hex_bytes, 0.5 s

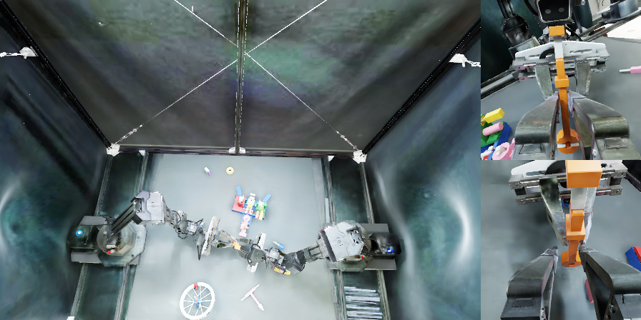R 13 1211 195, -89 28 37, 29 -29 91, 20. L 5 1184 194, 94 -5 -32, -28 36 -89, 7. Camera 1269, 2 90 43, 100 -3 0

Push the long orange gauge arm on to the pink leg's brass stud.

7FE810804800800800A9D800800800800800800FFF
